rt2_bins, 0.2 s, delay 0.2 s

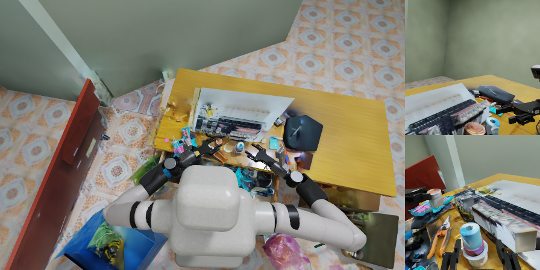R 351 -215 207, 63 76 -14, 73 -65 -21, 54. L 368 -32 254, 51 -86 -3, -84 -51 16, 37. Camera -24 19 1289, 39 2 -92, 2 -100 -2

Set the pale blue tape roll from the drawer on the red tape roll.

0 120 107 129 103 126 139 56 128 98 123 121 127 119 185
